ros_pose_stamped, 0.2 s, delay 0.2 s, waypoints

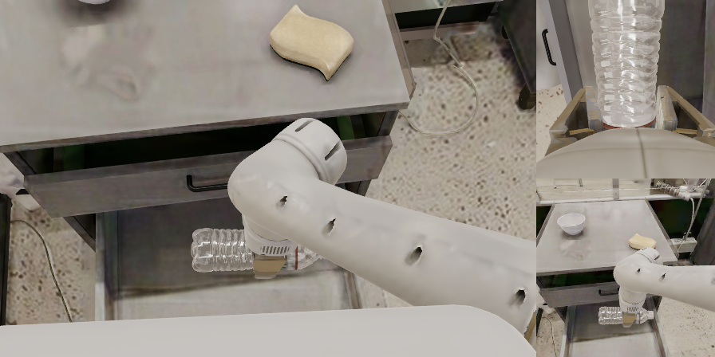R 401 -36 -109, 3 13 -99, 100 -4 2, 63. Camera 151 -30 665, 43 -2 -90, -5 -100 0
pose: {position: {x: 0.4008, y: -0.0361, z: -0.1086}, orientation: {x: -0.719, y: -0.692, z: -0.054, w: 0.035}}
gripper: {position: 0.0631}

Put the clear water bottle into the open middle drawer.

pose: {position: {x: 0.3983, y: -0.0381, z: -0.2292}, orientation: {x: -0.717, y: -0.693, z: -0.069, w: 0.012}}
gripper: {position: 0.0228}
